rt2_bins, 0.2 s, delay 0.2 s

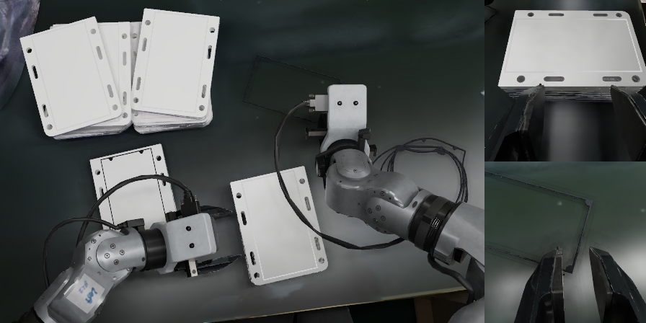R 350 -138 29, 67 -4 -74, -5 -100 2, 20. L 188 22 68, 12 -83 -55, -99 -15 2, 51. Camera 159 5 869, 16 -1 -99, -6 -100 0

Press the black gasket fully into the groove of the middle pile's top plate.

0 128 128 125 128 129 119 190 128 128 128 128 128 128 95
